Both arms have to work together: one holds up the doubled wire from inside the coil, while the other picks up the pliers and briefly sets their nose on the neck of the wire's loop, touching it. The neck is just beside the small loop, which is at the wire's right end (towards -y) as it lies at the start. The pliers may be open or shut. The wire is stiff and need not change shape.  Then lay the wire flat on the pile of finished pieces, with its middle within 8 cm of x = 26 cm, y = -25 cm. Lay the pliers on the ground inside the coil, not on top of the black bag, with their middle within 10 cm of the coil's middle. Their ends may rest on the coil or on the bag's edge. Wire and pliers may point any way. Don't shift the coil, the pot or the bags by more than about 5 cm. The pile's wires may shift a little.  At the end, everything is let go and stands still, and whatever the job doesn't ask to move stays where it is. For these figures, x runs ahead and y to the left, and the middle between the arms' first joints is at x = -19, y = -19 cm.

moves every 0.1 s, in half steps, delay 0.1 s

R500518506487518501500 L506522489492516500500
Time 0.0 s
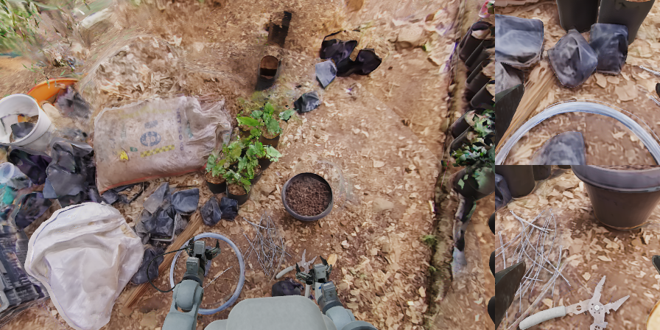C561 R558824316482558580597499523102e595750175 L453825338507558581600499492102e432769188

R498538510474534502500 L509544478484532501500
R486534521474540507500e426568532 L501556475481538503500
R489532524476540509500e431568546 L502556476481538503500
R488536522476538509500 L507556475480540505500e407470558
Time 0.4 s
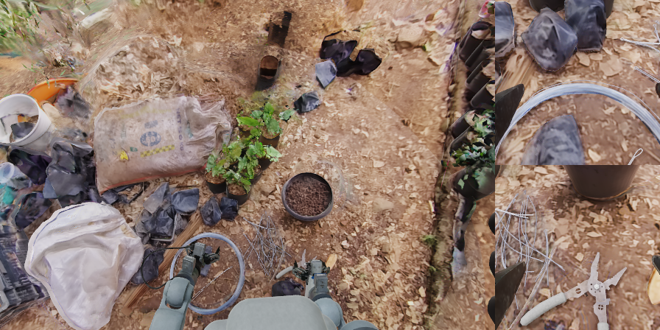C561 R559833317501573568600503495102e581760180 L456835333527567569594497467102e418765194

R488540519475538512500 L508558473481540506500e412468567
R491542519475540514500e446560571 L505558473481540509500
R498544521475542514500e495558586 L508558473481540509500
R495542524475536514500 L505556476483540511500
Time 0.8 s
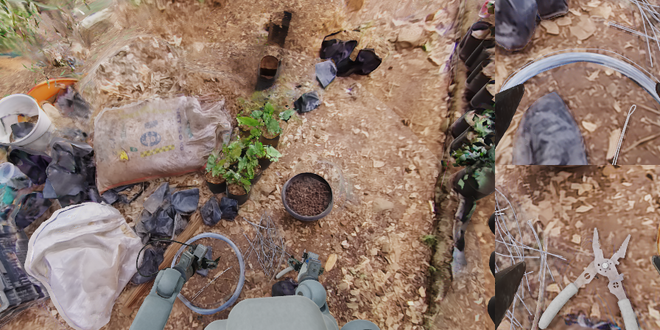C561 R558843319511585551593509465102e567772192 L458846327541577549581495441102e403760207

R492542524478536517500 L505556476483540511500
R496542522479538519500 L505552479485536511500
R498544518481538520500e500530574 L505546485490532509500
R504524516491520511500e511518544 L503526492494518505500
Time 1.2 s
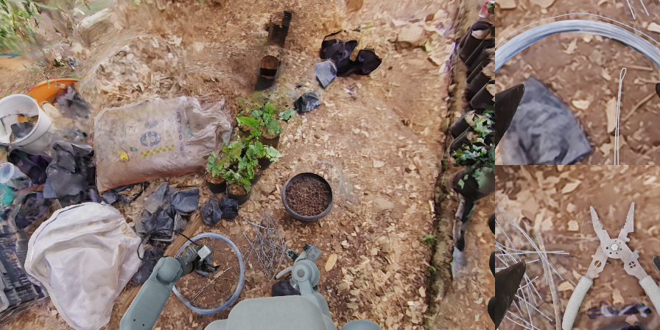C561 R555851322508594533578515439102e565779205 L460856322546584529563493423102e398758219

R508508509 L499508499497506503500e492494518
hold
hold
hold
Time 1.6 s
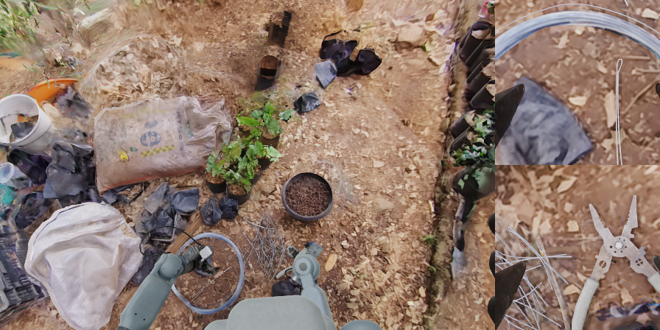C561 R556852323509594533577515438102e566780209 L460857321546585527561492421102e397758223

hold
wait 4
R495526491504520496460 L511528482500500500460
R490552480509538492460 L521556464500502500460
R471574462505542493460e506500500 L532576443499504499460
